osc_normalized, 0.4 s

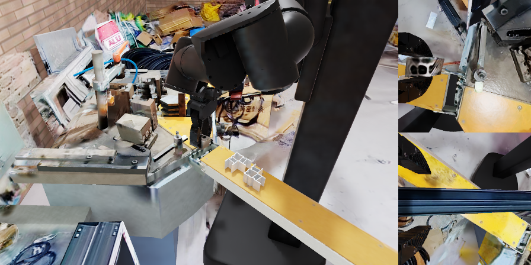R 227 -613 144, -6 32 -94, 99 12 -2, 95. L 167 316 106, 1 1 -100, -22 -98 -1, 34. Camera -61 952 643, 28 -75 -60, -94 -35 1

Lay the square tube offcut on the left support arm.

[0.000, 0.000, 0.000, 0.000, 0.000, 0.000, -0.80, -0.229, -0.232, -0.129, 0.002, 0.002, -0.237, 0.66]
